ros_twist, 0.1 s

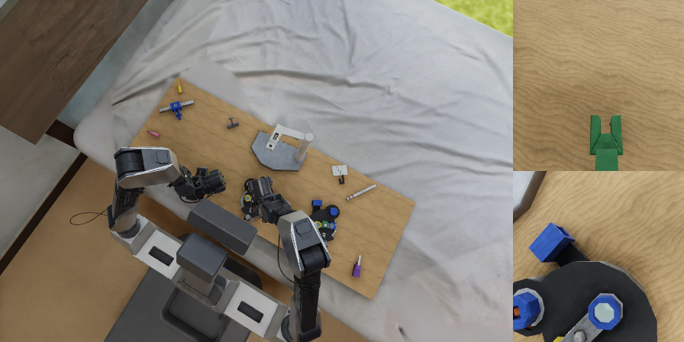R 276 -32 120, 15 18 -97, -54 -81 -23, 38. L 243 186 117, 32 11 -94, 36 -93 1, 11. Camera 148 -81 1229, 20 11 -97, 49 -87 0

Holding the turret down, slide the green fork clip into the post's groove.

right_twist: {linear: {x: 0.013, y: 0.001, z: -0.007}, angular: {x: 0.23, y: 0.81, z: -1.65}}
right_gripper: {position: 0.037}
left_twist: {linear: {x: -0.022, y: -0.224, z: -0.025}, angular: {x: -0.04, y: -0.29, z: -1.52}}
left_gripper: {position: 0.000}
